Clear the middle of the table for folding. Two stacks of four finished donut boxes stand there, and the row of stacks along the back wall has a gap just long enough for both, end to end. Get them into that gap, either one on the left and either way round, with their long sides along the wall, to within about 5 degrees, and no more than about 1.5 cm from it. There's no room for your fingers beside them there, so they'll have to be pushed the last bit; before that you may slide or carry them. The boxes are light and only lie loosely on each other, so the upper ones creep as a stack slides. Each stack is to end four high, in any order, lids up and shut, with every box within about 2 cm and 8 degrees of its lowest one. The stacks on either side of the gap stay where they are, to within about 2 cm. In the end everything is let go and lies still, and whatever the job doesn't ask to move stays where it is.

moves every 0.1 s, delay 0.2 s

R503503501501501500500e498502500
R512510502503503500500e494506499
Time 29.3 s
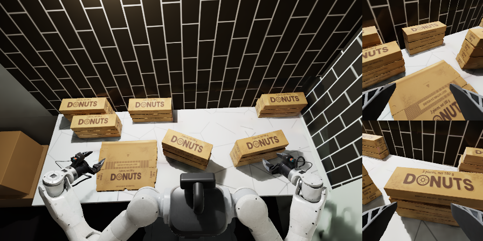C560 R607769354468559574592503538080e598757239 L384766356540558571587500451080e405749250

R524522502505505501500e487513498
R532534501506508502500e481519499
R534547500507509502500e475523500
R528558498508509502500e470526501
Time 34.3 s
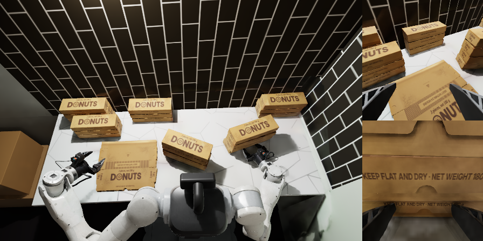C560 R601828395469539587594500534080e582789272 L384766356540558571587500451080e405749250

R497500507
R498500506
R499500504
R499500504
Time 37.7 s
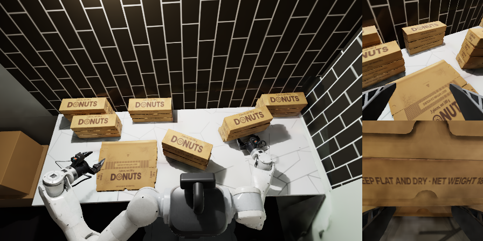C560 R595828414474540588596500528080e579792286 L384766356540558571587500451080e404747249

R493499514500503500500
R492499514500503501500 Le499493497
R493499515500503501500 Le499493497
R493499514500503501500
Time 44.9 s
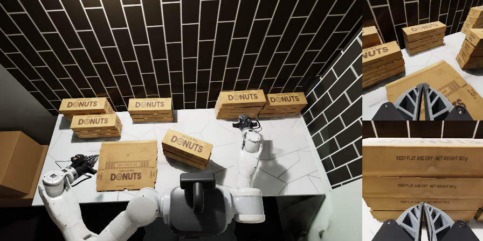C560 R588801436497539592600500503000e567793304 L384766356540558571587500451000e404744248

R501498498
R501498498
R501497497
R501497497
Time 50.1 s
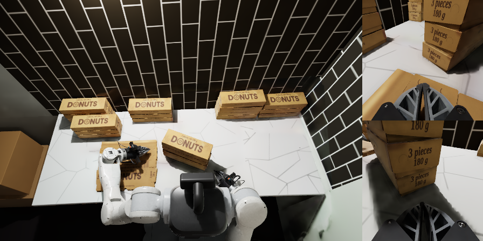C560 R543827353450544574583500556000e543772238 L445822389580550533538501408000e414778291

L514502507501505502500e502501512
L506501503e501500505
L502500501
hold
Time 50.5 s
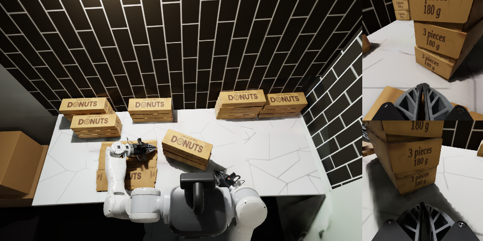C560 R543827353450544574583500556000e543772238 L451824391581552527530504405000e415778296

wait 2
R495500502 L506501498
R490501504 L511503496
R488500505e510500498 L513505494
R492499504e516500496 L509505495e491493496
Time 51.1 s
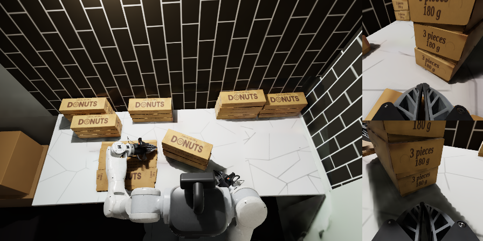C560 R541828354450544574583499556000e543772238 L452824391581552528530504405000e415778296

R494501501 L508504496e488491497
R494501502 L507506494
R492501503 L509505494
R493500503e509501499 L508504496
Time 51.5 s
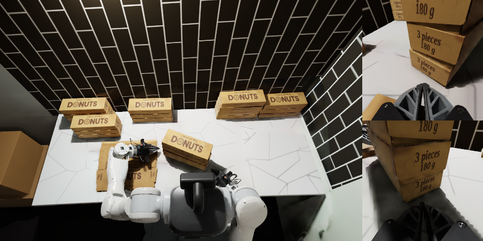C560 R538827355450544574583500556000e546772237 L456825390581552528530504405000e413777294

R494500503e511501499 L508504496
R496501500 L505503497e494495499
R497501501 L504503497e493494499
R497501502 L504503496
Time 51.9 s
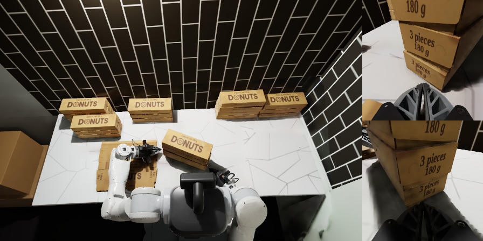C560 R535827357450544575583500556000e547772237 L459826388581551528530504405000e413777293

R496500502 L506502496
R496500502e507501500 L505502497
R496500502e508501500 L505503497
R497501501 L504503497
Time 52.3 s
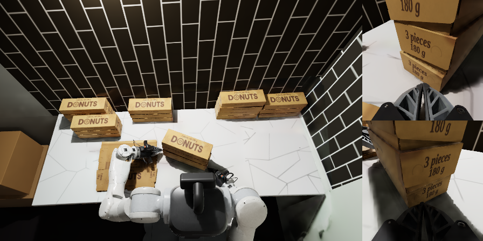C560 R533827357450544574583500556000e548772237 L460826388581552528530504405000e411776292

R498501501 L504503497
R498501501 L504502498
R498501501 L504502498
R498501501 L503503498
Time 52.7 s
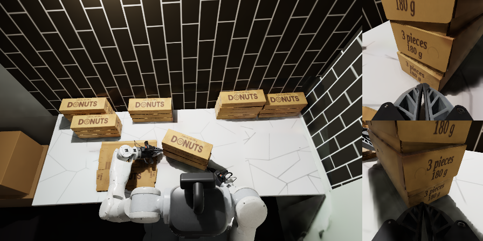C560 R532827358450544574583500556000e549772237 L462827387581552528530504405000e412776292

R498500502 L503502497
R498500502 L503502497e497497500
R498500502e505502501 L503501498e497497500
R497500502e505502501 L503501497
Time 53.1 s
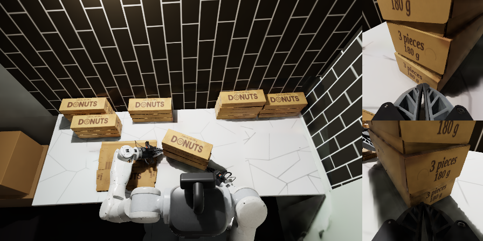C560 R531827358450544574583500556000e549773237 L463827387581552528530504405000e412776291

R497501501 L503501498
R498501501 L503502498
R498501501 L503502497
R498501501 L503501497
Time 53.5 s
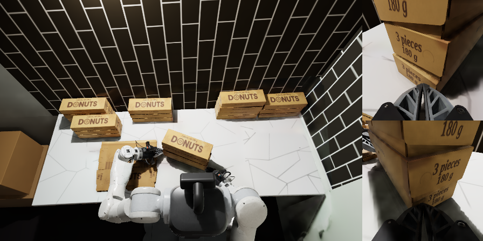C560 R530827359450544575583500556000e550773237 L464827386581552528530504405000e411776291

R498501500 L503501497
R498500500 L503501497
R498500500 L503501497
L503501497
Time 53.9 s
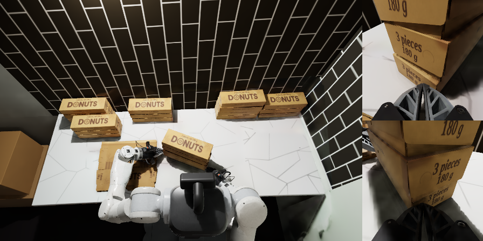C560 R530827359450544575583499556000e550773238 L464827386581552528530504405000e411776291

L503501497
L503501497
L503501497
L503501497
R501500505500498500500 L505501499499500499500
R503500511500497500500 L506501501499498499500
R505500514500496500500 L508501502500497499500
R506499515500496500500 L508501501500498499500
R506498516501497500500 L509501501500498499500
R505498516501497500500 L508501501500498499500
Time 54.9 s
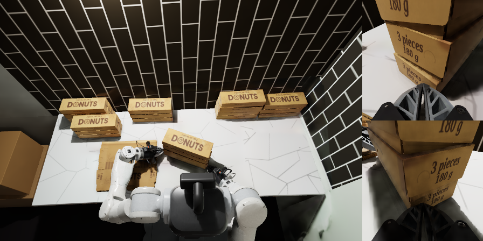C560 R532828362448545572581500559000e553777241 L465827388580552531534504406000e412777290

R505498515501497501500 L508501501500498498500
R505497515501497501500 L508500502499497498500
R505498515500497500500 L509500502499497499500
R505498515500497500500 L509500502500498499500
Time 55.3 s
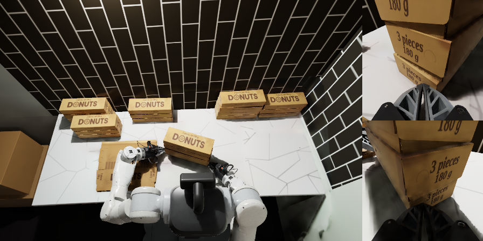C560 R534828368445545570579500562000e557781247 L466827390579551535538504408000e413778290

R505497516501496500500 L509500502500498499500
R504497515501496500500 L509500502500498499500
R505497516501497500500 L509500502500498499500
R504497516501497500500 L509500502500498498500
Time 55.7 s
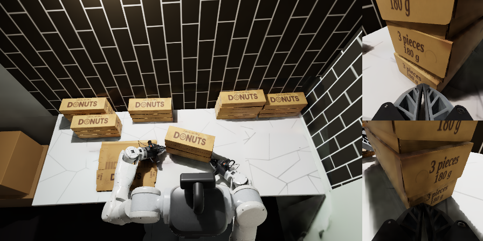C560 R537828373442546567576500565000e561786253 L468827392576551539543504410000e415779289

R504497515 L509501502500498498500
R504497515500497500500 L509501503500498499500
R504498515500497501500 L509500503499498499500
R504497516501497500500 L509500502499498498500
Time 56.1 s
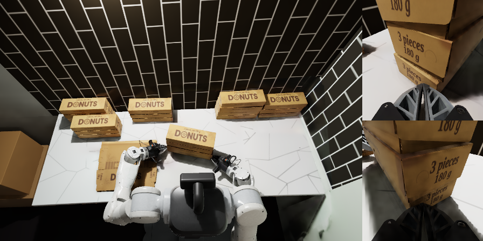C560 R539828378440546566574500567000e564788259 L469827394575550542547504412000e416780289

R504497516501497500500 L509500504500498499500
R504497516501497500500 L509500504500498499500
R504497515 L510499504500499499500
R503497515500498501500 L510499504500499499500
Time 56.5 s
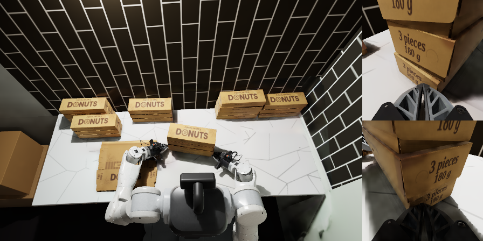C560 R541828383438546563571500570000e568790265 L471828396573550545551503414000e418781289

R503497515500497501500 L509499505501498499500
R503497516501497500500 L510499505501498498500
R503497516501497500500 L510499505500498498500
R502497515 L509499505
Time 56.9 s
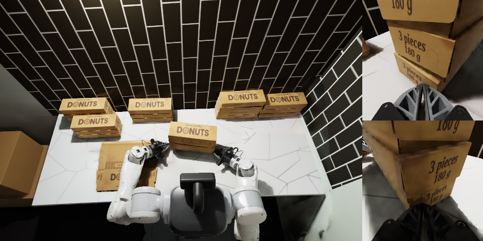C560 R544828390436546561569500572000e571792273 L473828399572550549555504416000e420782290

R502497515500497500500 L509499505500499499500
R501497515500497500500 L508499506500498499500
R502497516 L509499506500498499500
R501497515501498501500 L509499507501499499500
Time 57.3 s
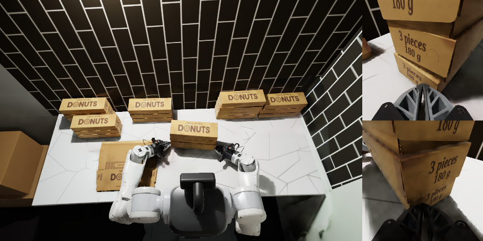C560 R546828394434547559567500574000e573793279 L474828401570550551557503418000e421783291

R501497515501497501500 L509499507501499498500
R501497516 L508499507500499498500
R501497516500498500500 L508499507500499499500
R500497515 L508499508500498499500
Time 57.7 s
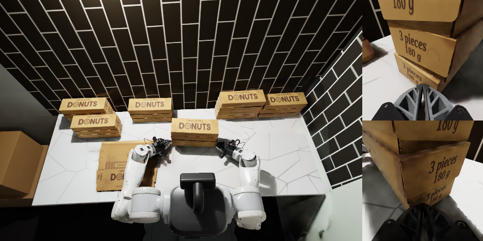C560 R547828400433546558565500576000e575793285 L476828405569549554560503420000e423785292

R501497515500498500500 L509499508
R501497515500497500500 L508499507500499499500
R500497516 L508499508
R500497516 L508499508501499498500
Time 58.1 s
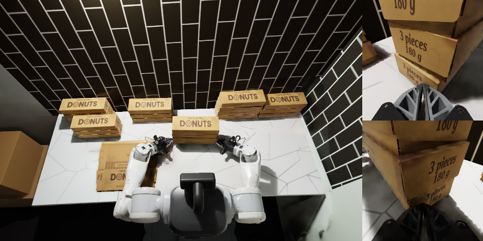C560 R549828406432547556564500577000e577792292 L477828408567549556563503422000e425786294

R500497515501498501500 L508499509
R499497509 L507499504
R499496509 L506499505500500499500
R498498509 L506500506
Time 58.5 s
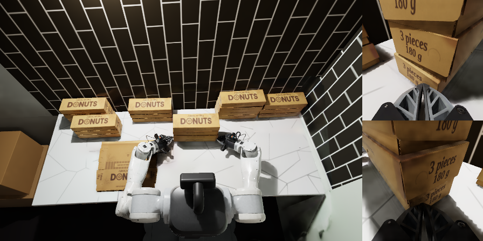C560 R550828411431547555562500578000e578791298 L478828411566548558565503424000e427786296

R498497510 L507499506
R498497510 L506499505500500499500
R499498508 L506499504
R499498507 L506499504
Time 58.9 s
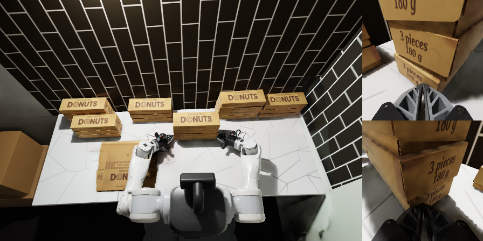C560 R550828414431546555562500578000e579791302 L478828414566548558565502424000e428786298

R498498506500499500500 L506499504501500499500
R498498506 L506499504
R498498506 L506499504
R498498505 L506499504
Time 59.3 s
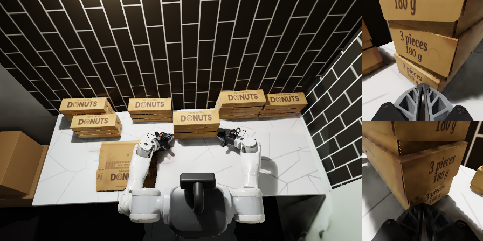C560 R550828417431547555562500578000e579790305 L479828416565547559566503425000e429787300

R498498505 L506499503
R498498504 L506499502
R498498504 L506499502
R498498503 L506499501
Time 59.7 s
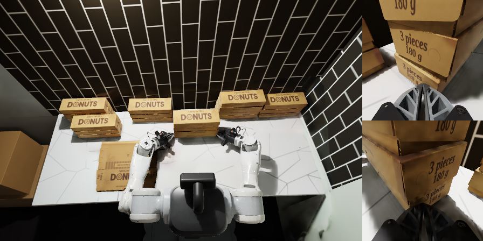C560 R551828419431547555562500578000e579789307 L479828418565547560567503425000e430787301

R498499503 L506499501
R498499503 L506499502500500499500
R498499503 L506499502
R498498503 L506499502
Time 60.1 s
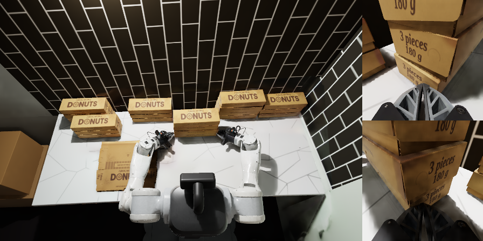C560 R551828420431547555562500578000e579789309 L479828419565547560567503426000e430787302

R497498503 L506499502
R498498503 L506499502
R498499503 L506499501
R498499504 L506499501
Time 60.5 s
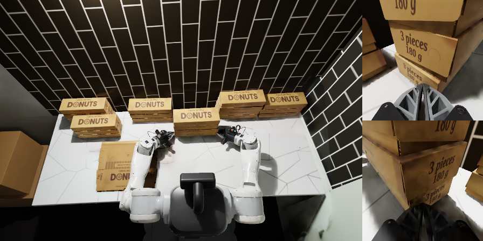C560 R551828422431547555562500578000e579788310 L479828420564547560567503426000e430787303

R498498504 L506499502
R498498503 L506499501
R498498501 L506499499
R498499500 L506499499
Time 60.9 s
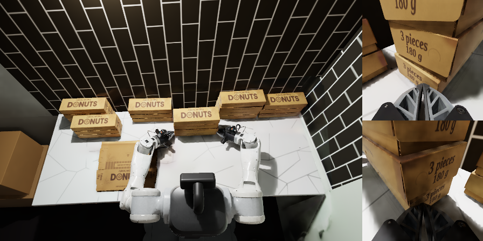C560 R551828423430547555562500579000e579788311 L479828421564547560568503426000e431787304

R498499500 L506499499
R497499500 L505499499
R497499500 L505499499
R497499500 L505499499
R497499500 L505499499
R497499500 L505499499
R497499505 L505499504
R498498510 L505499510500502499500
R497497514 L505499514
R496497515 L504499515
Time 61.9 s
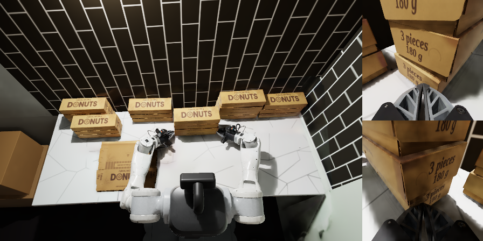C560 R551828425431547555562500578000e579787313 L479828423565547560567502426000e431786306

R496497515 L504499514
R495497515 L503498514
R495496516 L503498514
R495496516 L503498514
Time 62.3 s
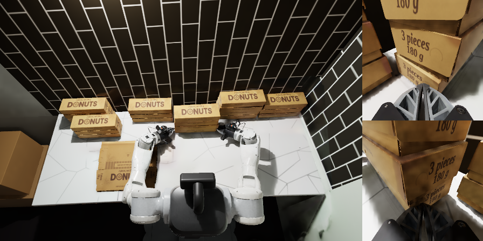C560 R551828429431547555562500579000e579785318 L479828428565547560567502425000e433785312

R495496516 L503499514
R495497516 L503499514
R495497516 L503498514
R495496516 L503498515
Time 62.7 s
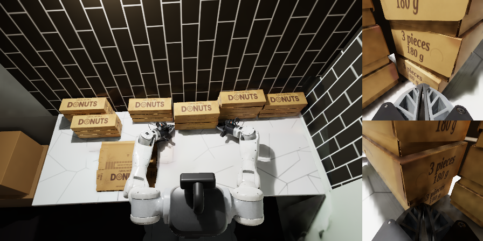C560 R551828435431547555562500579000e578782325 L479828434565547560567502425000e434783318

R495496516 L503498515
R495496516 L503498515
R495496512 L503498511
R495496509 L504498507
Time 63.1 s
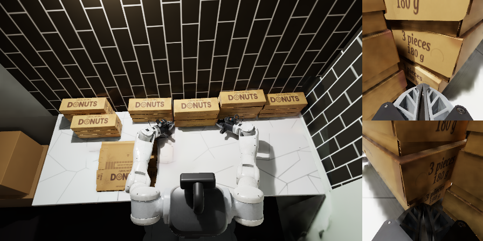C560 R551828441431547555562500579000e577777331 L479828440565547560567502425000e436781323

R501497503 L499499500
R506497499 L494499496
R507497493500503500500 L494499491501497499500
R507498489500507500500 L495500488500493499500
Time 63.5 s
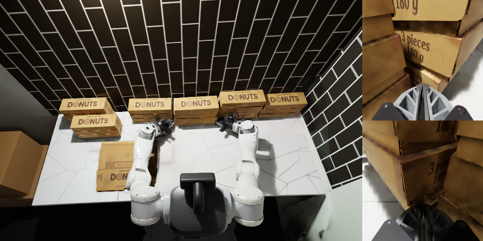C560 R551828443430547554561500579000e577775334 L479827442566547559566502425000e437780325

R504502484501508501500 L499502484499493499500
R501505482500507501500 L499501485500493499500
R496504483500507501500 L502501487500492499500
R494503486500508501500 L505502488500492499500
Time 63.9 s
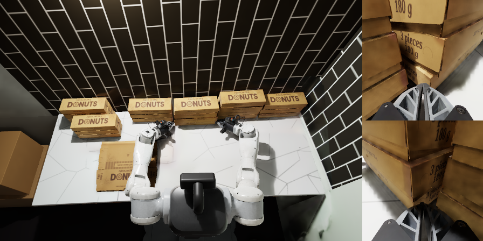C560 R553826440435546561568499573000e577782325 L478826437562546564572502430000e436784318

R489503490500508501500 L510501493500493499500
R486503495500508501500 L511502497500493499500
R485502498500507502500 L512501501500493499500
R485501499500507502500 L512502501500492499500
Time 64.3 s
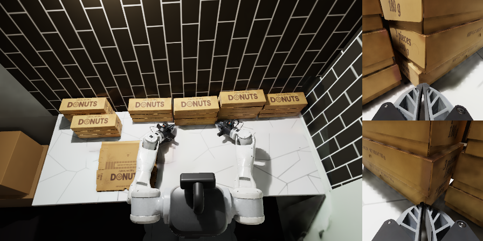C560 R550826436442545568576499565000e573788316 L481826434555545571579501438000e439788311

R488501504500505501500 L508502505500494499500
R490501507501503501500 L506503508500496499500
R495500512 L500502513
R498499514 L499500514
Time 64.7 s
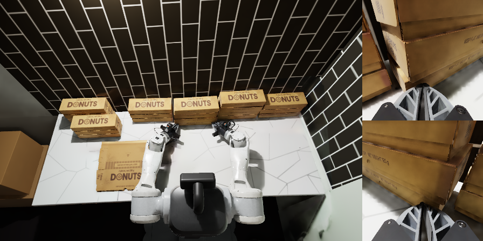C560 R545827437447544572581500559000e567790313 L486827435549544575584500445000e444790309

R500498516 L496500515
R500498517 L497500515
R501498515 L498500513
R501497512 L498500511
